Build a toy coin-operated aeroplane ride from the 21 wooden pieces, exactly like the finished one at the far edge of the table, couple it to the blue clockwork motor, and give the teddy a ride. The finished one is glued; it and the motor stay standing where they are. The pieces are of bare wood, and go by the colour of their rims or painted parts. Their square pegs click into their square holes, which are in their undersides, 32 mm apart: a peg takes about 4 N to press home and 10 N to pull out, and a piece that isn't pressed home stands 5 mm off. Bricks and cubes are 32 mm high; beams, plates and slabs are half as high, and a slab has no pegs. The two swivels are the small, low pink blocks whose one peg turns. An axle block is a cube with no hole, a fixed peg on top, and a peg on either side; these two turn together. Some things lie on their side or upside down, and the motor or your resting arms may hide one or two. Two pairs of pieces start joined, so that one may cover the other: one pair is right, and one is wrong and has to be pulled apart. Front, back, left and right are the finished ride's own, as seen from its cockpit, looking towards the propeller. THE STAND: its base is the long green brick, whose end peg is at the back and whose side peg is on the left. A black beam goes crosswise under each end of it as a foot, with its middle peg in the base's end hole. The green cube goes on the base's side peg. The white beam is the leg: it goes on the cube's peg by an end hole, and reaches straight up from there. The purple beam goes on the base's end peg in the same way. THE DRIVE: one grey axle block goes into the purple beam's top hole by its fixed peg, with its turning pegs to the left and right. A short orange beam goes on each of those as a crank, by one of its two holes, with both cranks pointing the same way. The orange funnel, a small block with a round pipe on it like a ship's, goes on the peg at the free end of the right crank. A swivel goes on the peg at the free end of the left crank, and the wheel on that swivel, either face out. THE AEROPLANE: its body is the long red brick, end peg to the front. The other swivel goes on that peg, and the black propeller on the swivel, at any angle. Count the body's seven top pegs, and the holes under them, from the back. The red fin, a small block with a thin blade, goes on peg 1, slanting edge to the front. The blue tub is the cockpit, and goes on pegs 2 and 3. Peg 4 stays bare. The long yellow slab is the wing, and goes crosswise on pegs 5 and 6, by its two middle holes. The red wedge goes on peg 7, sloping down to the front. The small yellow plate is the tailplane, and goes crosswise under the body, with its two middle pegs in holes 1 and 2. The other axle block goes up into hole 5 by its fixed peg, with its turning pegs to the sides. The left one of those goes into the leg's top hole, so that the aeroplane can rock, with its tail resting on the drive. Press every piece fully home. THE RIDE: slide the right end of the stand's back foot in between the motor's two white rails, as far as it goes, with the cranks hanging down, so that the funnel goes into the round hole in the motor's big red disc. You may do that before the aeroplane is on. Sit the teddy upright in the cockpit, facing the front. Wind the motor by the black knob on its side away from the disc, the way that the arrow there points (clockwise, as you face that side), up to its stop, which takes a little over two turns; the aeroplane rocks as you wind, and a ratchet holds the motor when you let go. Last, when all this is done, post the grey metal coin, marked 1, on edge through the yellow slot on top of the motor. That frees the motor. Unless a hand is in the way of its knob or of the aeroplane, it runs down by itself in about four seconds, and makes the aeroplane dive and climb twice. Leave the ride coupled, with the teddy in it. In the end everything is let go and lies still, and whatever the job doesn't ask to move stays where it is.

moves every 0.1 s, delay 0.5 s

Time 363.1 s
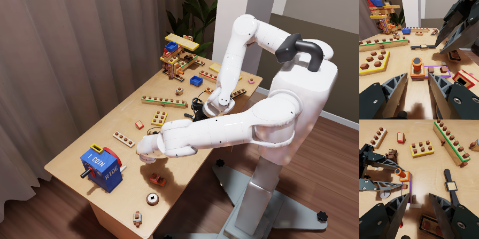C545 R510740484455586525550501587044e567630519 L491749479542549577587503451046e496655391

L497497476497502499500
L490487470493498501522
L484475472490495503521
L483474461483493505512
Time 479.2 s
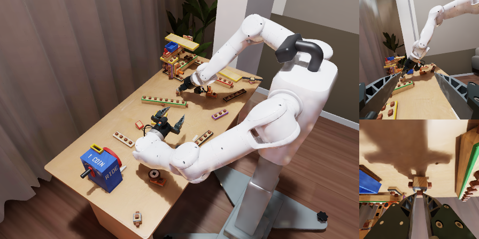C545 R498741563447571547434499425013e583634534 L493715486553493585584517449076e506677384

R522508503
R512512502
R504509501
R501505502
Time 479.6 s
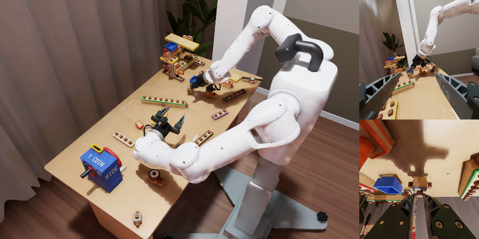C545 R516740565447570547434500425013e593628539 L493715486553493585584517449076e506677384

R499501502
hold
R499500501500500500518
R499500501500500499518
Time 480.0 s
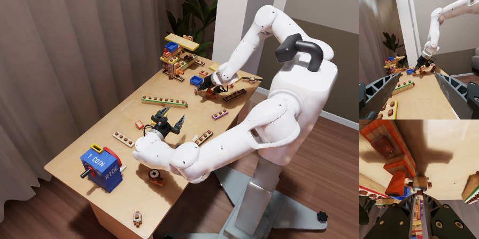C545 R524744565447571547433500426013e598629541 L493715486553493585584517449076e506677384

R499500501500500500514
R500499500e504502502
hold
hold
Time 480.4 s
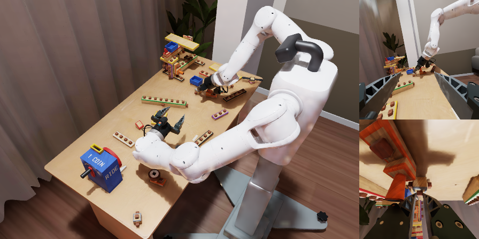C545 R525744566447570547433500426014e597630541 L493715486553493585584517449076e506677384

hold
R505491495
R511484490
R514479488500496496520
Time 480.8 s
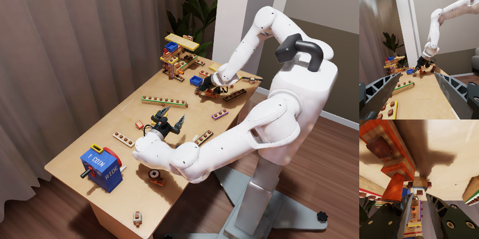C545 R524744566447570547433500425028e598630541 L493715486553493585584517449076e506677384

R515478489500492492520
R516476493500486488512
R517476495500482484500
R521479498500480482500
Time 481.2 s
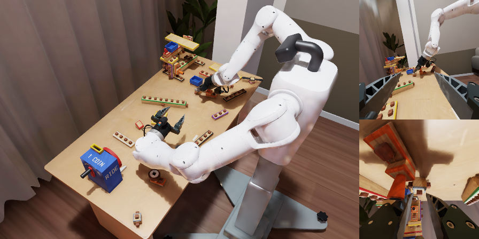C545 R526743564447571547433500426028e599628541 L493715486553493585584517449076e506677384

R523484497500479482500
R526490497500479482500
R527493496500479481500e501480490
R528496496500479481500e496483490
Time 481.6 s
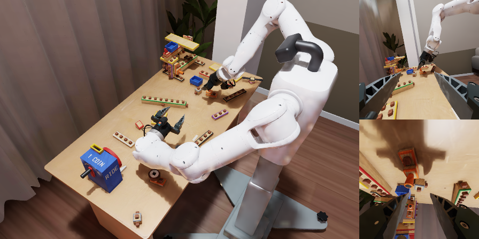C545 R533736559453579538446508416048e604617540 L493715486553493585584517449076e506677384

R527498496499480482500
R528501497500480481500
R528503497500479481500
R527508496500478480500
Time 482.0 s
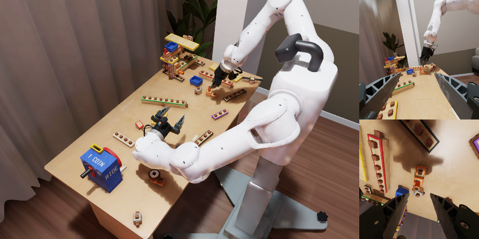C545 R544732556467591524478517404048e606605536 L493715486553493585584517449076e506677384

R526512496500479480500
R522517496500480481500
R519520497499481482500
R515518498499484485500
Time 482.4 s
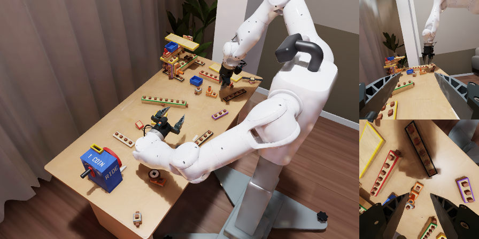C545 R556732553487598514512516402048e602600532 L493715486553493585584517449076e506677384

R512514499500488488500
R507508500500494494500
R502503500
hold
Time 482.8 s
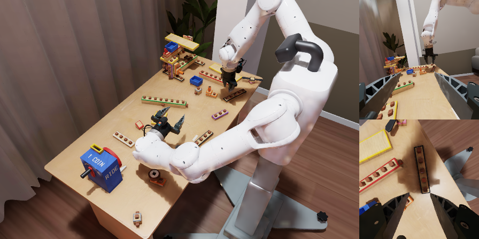C545 R565736551508599513540509409048e592601528 L493715486553493585584517449076e506677384

hold
hold
R502510503
R505520504
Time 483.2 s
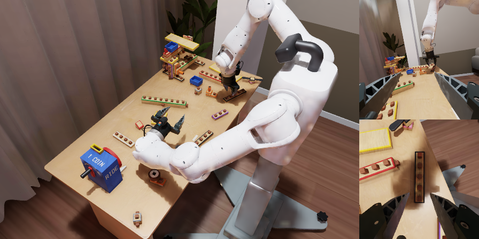C545 R569741550521597514556500417048e583606525 L493715486553493585584517449076e506677384

R507524503
R506521503
R504516502
R503512502
R502507501
R500504501
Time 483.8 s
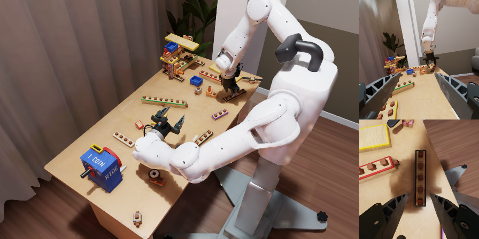C545 R570746551521597514556500417048e582609527 L493715486553493585584517449076e506677384

R499502500501500500460
R499501500501500500460
R499500499500499500465
R499500499500499500470
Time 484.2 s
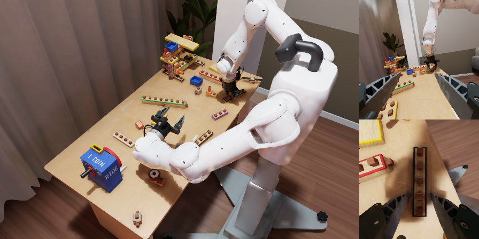C545 R572752552522597514556500417048e581614528 L493715486553493585584517449076e506677384

R499500499500500500470
R500500499500500500470
hold
hold
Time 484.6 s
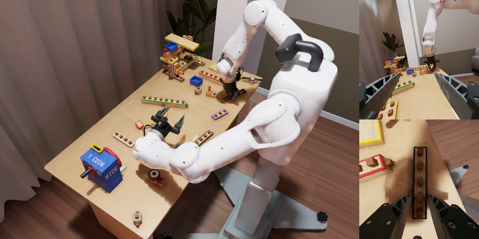C545 R572752552522596515556500417031e581615528 L493715486553493585584517449076e506677384

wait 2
R500489500
R500478500
R487468494500493500490
R476464487500486500490
R459475475500480501490
R448487467500478501490
R444496460500477500490
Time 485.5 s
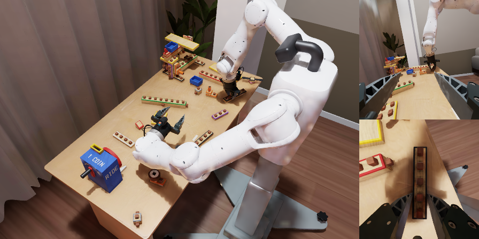C545 R572750551522596515556500417031e581613527 L493715486553493585584517449076e506677384

R443499461500477500490
R446506462500478500490
R447511463500478500490
R461520471499481500490
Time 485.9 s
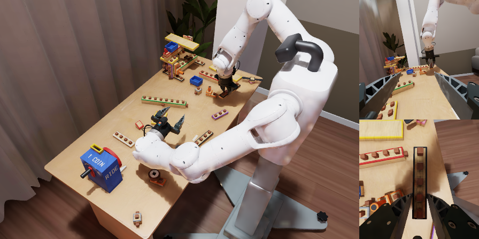C545 R561739545518596519572500431031e578604520 L493715486553493585584517449076e506677384

R472527479499485500490
R488527490500492499490
R494525495500496500490
R498516499
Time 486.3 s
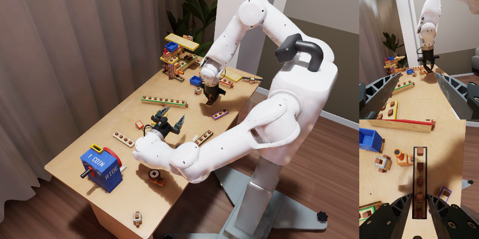C545 R541739532512596523588500453031e569606510 L493715486553493585584517449076e506677384

R501508501
R500503502
R499501502
R499501502501500500519
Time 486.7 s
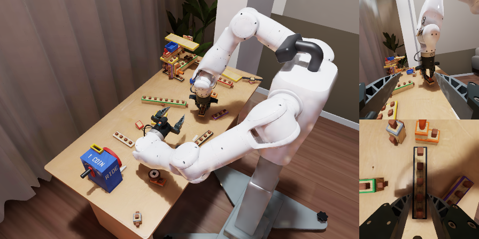C545 R529749523507597525596500473031e561615504 L493715486553493585584517449076e506677384

R499500502501500500519
R500500502500500500517
hold
hold
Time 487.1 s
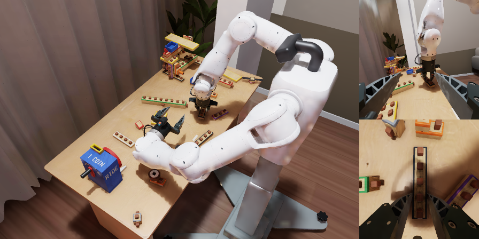C545 R529752522507597524597500474031e560618504 L493715486553493585584517449076e506677384

hold
hold
R499490497
R499480494
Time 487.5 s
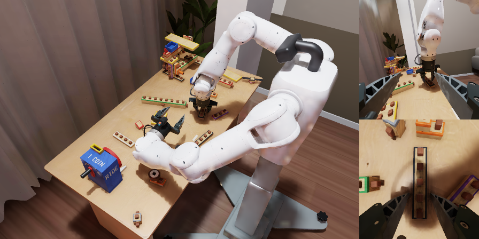C545 R529752522507597525597500474048e560618504 L493715486553493585584517449076e506677384

R486470499497499501481
R475466505494498501481
R458470519490498504488e510496516
R449477527488498505500e507513523
R455485528489499504500
R463490522490499503500
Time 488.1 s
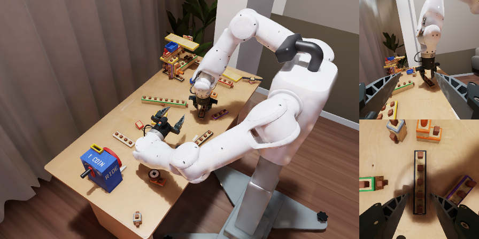C545 R528748522507597524597499474045e561615504 L493715486553493585584517449076e506677384

R473494515493499502500
R479496512495499502500
R489499504497499501500
R496501501
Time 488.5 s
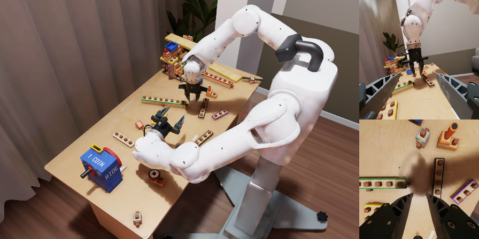C545 R512736529503599510598499478030e563614508 L493715486553493585584517449076e506677384

R500501498
R500501498
hold
R500500498
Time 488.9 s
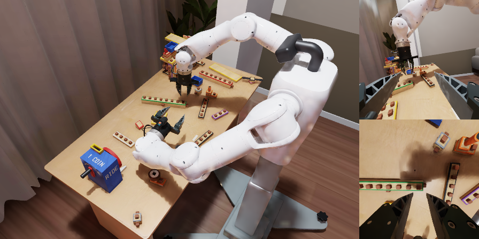C545 R502733535500600501598500480030e563622512 L493715486553493585584517449076e506677384

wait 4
R500511500
R500521500
R501525499
R501523499
R501517500
R501513501
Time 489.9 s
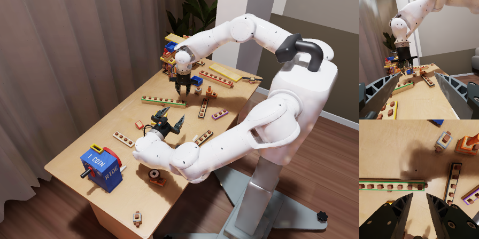C545 R502734535500600501598500480030e563624512 L493715486553493585584517449076e506677384

R500507501
R499504501
R499501501500500500470
R500501501500500500470
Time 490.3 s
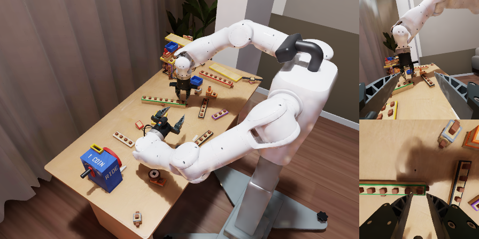C545 R502742535500600500598500480030e562630512 L493715486553493585584517449076e506677384

R500501501500500500483
R500501500500500500487
R500500500500500500487
R500500501500500500487
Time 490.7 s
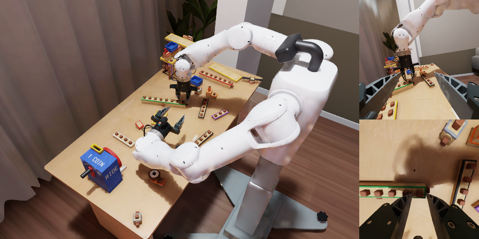C545 R502745535500600500598500480023e562633512 L493715486553493585584517449076e506677384

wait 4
R500491500
R501481500
R514476497
R528477495500502501490
R543483492500503500490
R548487493500503500490
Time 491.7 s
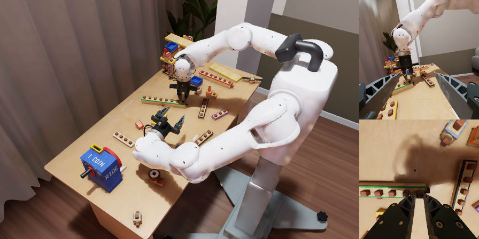C545 R502745535500600500598500480013e562632512 L493715486553493585584517449076e506677384

R543490493500503500490
R536491494
R527493495500502501490
R522495496
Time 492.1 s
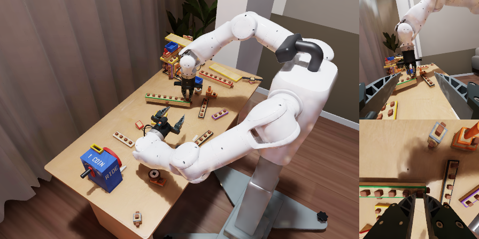C545 R510738533500600500598500479013e565620514 L493715486553493585584517449076e506677384

R511496498
R502497499
R498498500
R498498500
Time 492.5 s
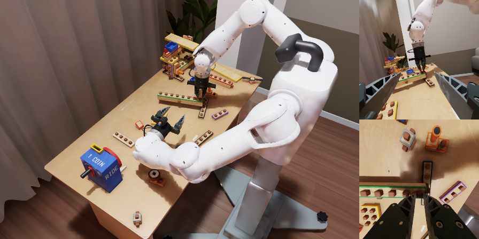C545 R526736530500600500597500475013e572608516 L493715486553493585584517449076e506677384

R498498500
R498498500
R499499500
hold
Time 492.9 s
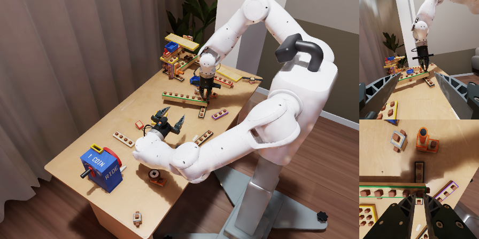C545 R531735529500600500597500474013e575605517 L493715486553493585584517449076e506677384

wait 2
R500502499
R501505499499500499490
R501505499
R501505499
R500504499
R500504499
R500503499
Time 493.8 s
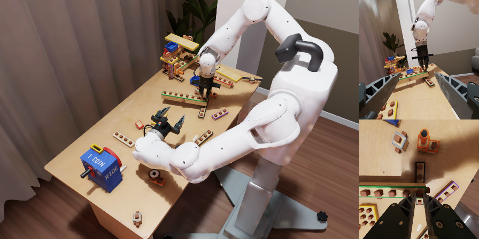C545 R530735529499600500597500474013e575605517 L493715486553493585584517449076e506677384

R500503499
R499503499
R499504499
R499503500
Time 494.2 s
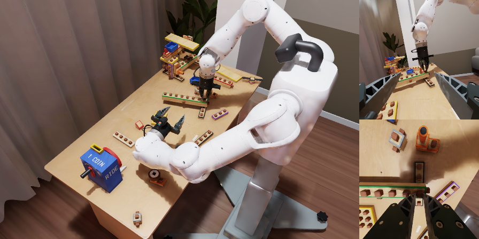C545 R531737529500600499597499474013e574606517 L493715486553493585584517449076e506677384

R499503500
R498503500
R499503499
R500503498
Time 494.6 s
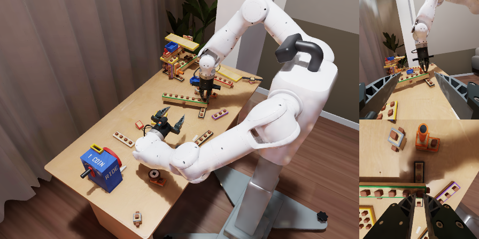C545 R531738529500600499597499474013e574607518 L493715486553493585584517449076e506677384

R501503498
R501503498
R501503498
R501503498
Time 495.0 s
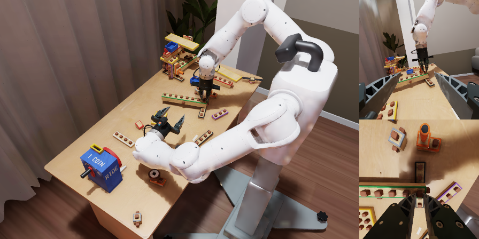C545 R530738530500600499597500474013e574608518 L493715486553493585584517449076e506677384

R501503498
R501503498
R501503498
R501503498
R501503498
R501503498
R501503498
R500500499
R499497500
R500496499
R501497497
R501499497
R500501498
R499502499
R499502499
R500503499
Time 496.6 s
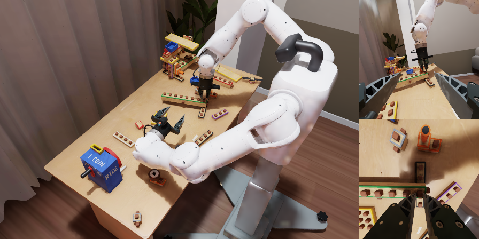C545 R530737530500600499597500474013e574607518 L493715486553493585584517449076e506677384

R499503500
R499504500
R499504500
R500503499
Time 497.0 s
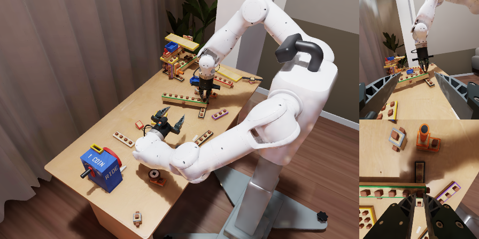C545 R530737529500600499597499474013e574607518 L493715486553493585584517449076e506677384

hold
hold
hold
R500502500
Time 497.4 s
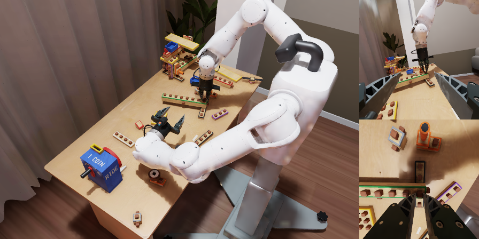C545 R530738529500600499597499474013e573608518 L493715486553493585584517449076e506677384

R500503500
R500504500
R500504500
R501505499
R501506499
R501504499
R501502500
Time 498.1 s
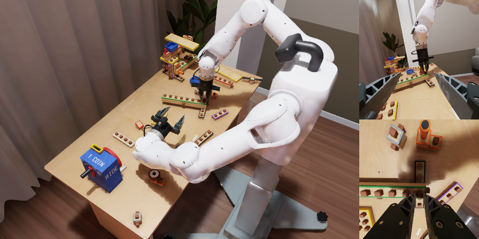C545 R530739529500600499597499474013e573609518 L493715486553493585584517449076e506677384

R501502500
R501502500
R501502500
hold
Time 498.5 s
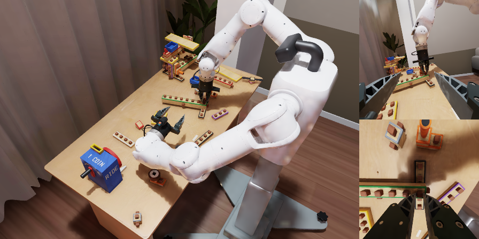C545 R530741529500600499597500474013e573610518 L493715486553493585584517449076e506677384

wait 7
R500499500499500498490
R499497500499500496490
R498497500499500496490
R497498499499500497490
R498500499
R499501499499500498490
R500500499499500498517
R499500499500500500517
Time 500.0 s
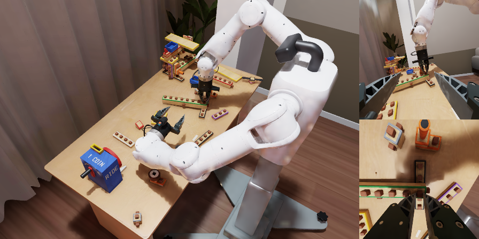C545 R530740529504600498596496474013e572610518 L493715486553493585584517449076e506677384

R499500499500500500514
hold
hold
hold
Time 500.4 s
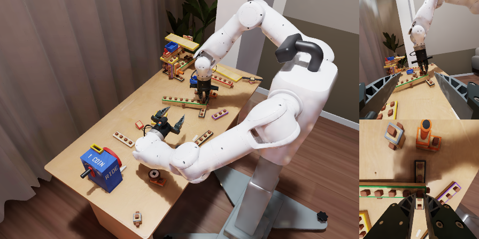C545 R530740529507600498596493474014e571611517 L493715486553493585584517449076e506677384

hold
R500490500 L501487491
R499480500 L502474481
R496476485499504502520 L500468474
